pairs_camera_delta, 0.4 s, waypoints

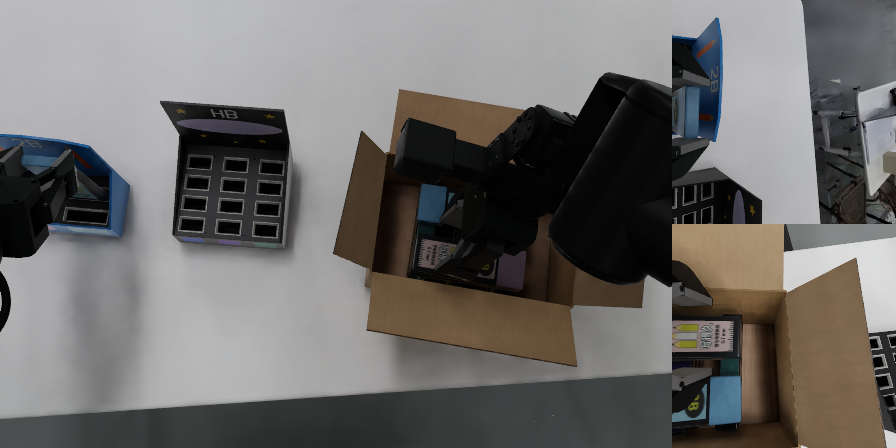R 126 22 715, -32 40 86, 17 -87 47, 54. L -294 -59 659, 6 -52 85, 100 9 -2, 45. Camera 803, 0 -24 -97

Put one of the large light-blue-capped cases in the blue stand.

R: position x=-2 y=+5 z=+11 rotation rx=-0.5 ry=+0.1 rz=+0.0 grip=-1 | L: position x=+0 y=-3 z=+11 rotation rx=-0.1 ry=+0.0 rz=+0.0 grip=-12
